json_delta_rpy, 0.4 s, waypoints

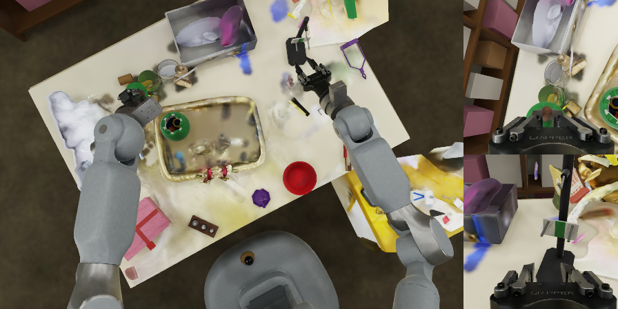R 690 -472 75, 84 -4 -54, -6 -100 -1, 37. L 786 -1 238, 49 -20 -85, -87 -19 -46, 13. Camera 469 -108 1263, 5 -3 -100, -47 -88 0

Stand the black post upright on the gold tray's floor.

{"right": {"position": {"x": 38.3, "y": -25.9, "z": -7.7}, "rotation": {"roll": -0.4, "pitch": 1.9, "yaw": -1.9}, "grip": 0.36}, "left": {"position": {"x": 0.0, "y": -0.1, "z": 0.0}, "rotation": {"roll": 0.1, "pitch": 0.0, "yaw": -0.1}, "grip": 0.00}}
